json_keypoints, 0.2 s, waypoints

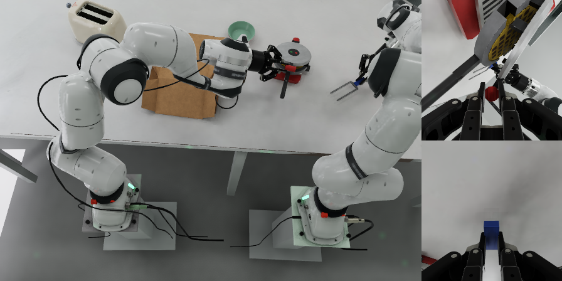R 473 -553 56, -25 36 -90, -83 -56 1, 18. L 453 -223 141, 18 -89 -41, 72 -17 68, 21. Camera -313 19 1129, 41 2 -91, 6 -100 1
{"right": {"points": [502.7, -596.0, 163.6, 488.5, -542.3, 55.5, 457.2, -563.3, 55.8]}, "left": {"points": [431.0, -116.0, 190.6, 467.4, -226.5, 154.7, 438.2, -219.7, 127.3]}}

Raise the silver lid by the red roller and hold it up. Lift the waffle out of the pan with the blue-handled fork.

{"right": {"points": [482.5, -588.4, 212.3, 480.5, -535.5, 104.1, 461.0, -539.9, 104.2]}, "left": {"points": [463.0, -124.0, 265.8, 493.0, -231.7, 221.2, 478.6, -228.3, 207.7]}}
